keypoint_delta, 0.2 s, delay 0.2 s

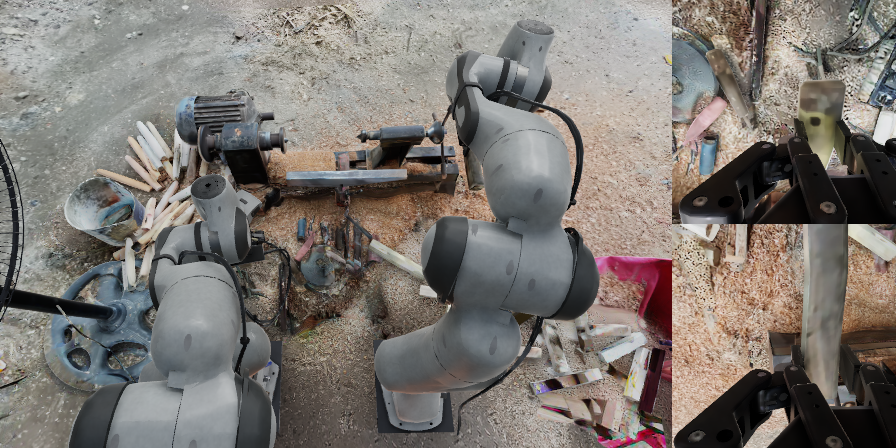R 346 860 556, -5 99 -15, -100 -4 3, 32. L -260 1006 331, -2 100 -7, -98 -3 -20, 25. Camera 1245, -1 92 38, 100 1 0

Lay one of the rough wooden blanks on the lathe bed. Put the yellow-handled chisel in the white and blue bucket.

R440495516464498503528500501 L440479514520499495473497477
